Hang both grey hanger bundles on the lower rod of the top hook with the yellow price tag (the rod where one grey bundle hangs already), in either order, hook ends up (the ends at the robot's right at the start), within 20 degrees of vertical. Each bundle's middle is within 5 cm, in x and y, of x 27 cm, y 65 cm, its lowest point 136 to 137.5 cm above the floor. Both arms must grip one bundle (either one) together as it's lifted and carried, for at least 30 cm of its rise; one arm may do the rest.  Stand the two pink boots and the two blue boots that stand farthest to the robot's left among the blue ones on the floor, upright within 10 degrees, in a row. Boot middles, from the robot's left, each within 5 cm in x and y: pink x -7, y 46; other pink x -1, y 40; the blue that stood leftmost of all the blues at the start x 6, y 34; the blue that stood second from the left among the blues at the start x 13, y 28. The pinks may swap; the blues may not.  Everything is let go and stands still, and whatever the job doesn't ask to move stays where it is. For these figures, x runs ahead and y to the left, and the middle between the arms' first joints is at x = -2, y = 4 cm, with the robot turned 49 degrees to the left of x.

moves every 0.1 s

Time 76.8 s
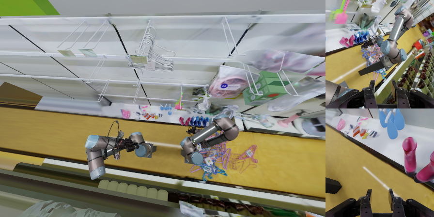C567 R575873305444580521576540552037 L439693250570571492555439442036

R510507505508515508500
R507505504505509505500
R504503503503505503500
R503502502502503501500
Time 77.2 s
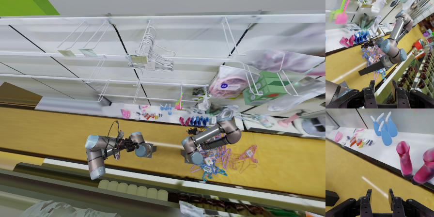C567 R576874306442576530578541547037 L439693250570571492555439442036

R502501501
hold
hold
hold
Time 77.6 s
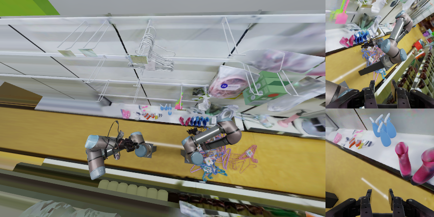C567 R577875306442575532579541546037 L439693250570571492555439442036

R502505508502500499500
R509519527509501497500
R516537554519501494500
R517553580530501491500
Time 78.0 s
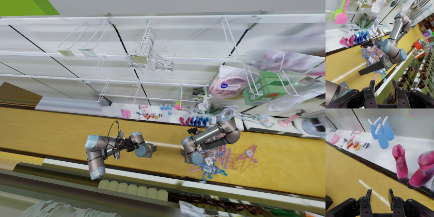C567 R579879312444574537580536548037 L439693250570571492555439442036

R510562597539500490500
R495562600546498490500
R477554590548495491500
R464542571544493493500
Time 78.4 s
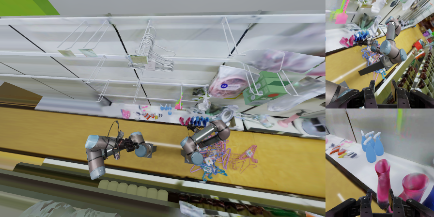C567 R580894335450561561582510557037 L439693250570571492555439442036

R462528548535493495500
R469517528524495497500
R479509514514497498500
R488504507507498499500
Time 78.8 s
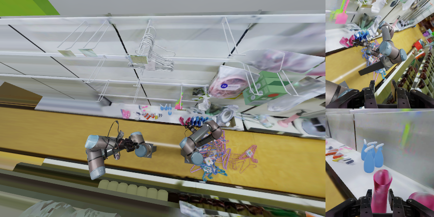C567 R572899344448547572579494561037 L439693250570571492555439442036

R494502503503499500500
R497501502
R498500501
hold
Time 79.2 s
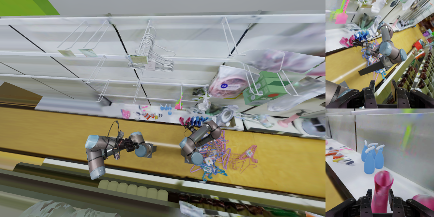C567 R571899344448545572579493561037 L439693250570571492555439442036

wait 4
R497501504499500499500
R493502509498499498500
R489502513497499497500
R487502516496499496500
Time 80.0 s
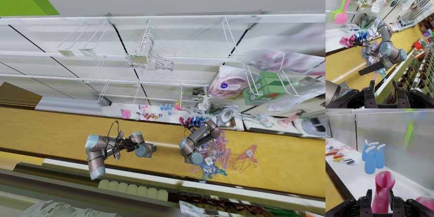C567 R569900346448547571578493562037 L439693250570571492555439442036

R485502517496499496500
R486502515497499496500
R486503515497499496500
R486504515497499497500
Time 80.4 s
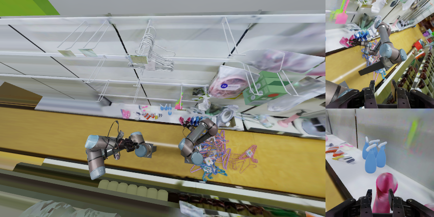C567 R565900349449551569577493563037 L439693250570571492555439442036

R486505516497499497500
R485505517497499497500
R485506518497499497500
R484506518497499497500
